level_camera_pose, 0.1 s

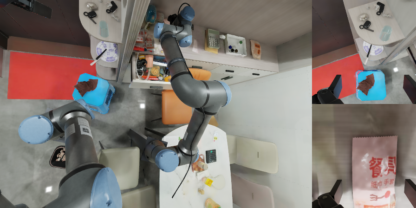R 382 842 566, 0 100 5, 100 0 5, 87. L -224 440 322, 15 87 47, 95 0 -31, 88. Camera 1086, 34 94 9, 94 -34 0
R596710392500600505600500505087 L444610330515587547595500469088

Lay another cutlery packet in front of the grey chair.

R596712392500600505600500505088
